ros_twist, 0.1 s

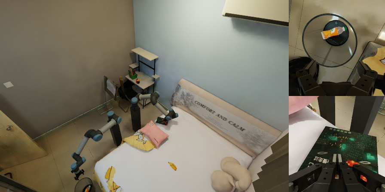R -538 -476 678, 55 57 -61, 71 -70 -1, 1. L -385 1046 509, -16 6 -99, 34 -94 -11, 76. Camera -1479 746 2666, 57 -47 -67, -65 -76 -1

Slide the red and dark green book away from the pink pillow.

right_twist: {linear: {x: 0.009, y: -0.023, z: 0.000}, angular: {x: 0.00, y: 0.00, z: 0.00}}
right_gripper: {position: 0.000}
left_twist: {linear: {x: 0.000, y: 0.000, z: 0.000}, angular: {x: 0.00, y: 0.00, z: 0.00}}
left_gripper: {position: 0.076}
